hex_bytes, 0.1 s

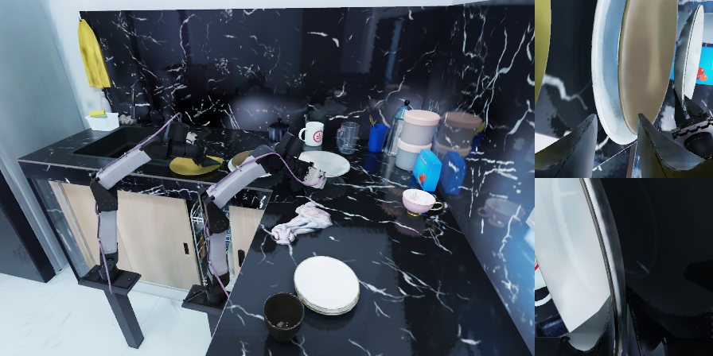R 147 511 931, 69 54 47, -37 83 -42, 7. L -198 485 1010, 75 38 54, 42 -90 5, 26. Camera 549, 0 49 87, 100 0 0

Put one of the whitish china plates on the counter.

7FF82B82480380D7FBFFF80E8087F27F780A802B18
